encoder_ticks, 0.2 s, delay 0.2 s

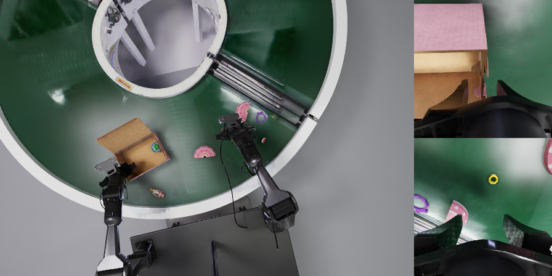R joints 14 114 -87 -2 55 14, 435 -222 81, 27 0 -96, 1 100 0, 67. L joints -5 99 -67 10 42 -26, 397 282 89, 46 17 -87, -26 97 5, 36. Camera 380 -85 1189, 4 -2 -100, -26 -97 1
2210,3341,1055,2021,2677,2203,67,1991,3174,1290,2162,2523,1752,36

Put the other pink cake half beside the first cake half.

2205,3449,884,1952,2745,2412,68,1991,3174,1290,2162,2523,1752,36
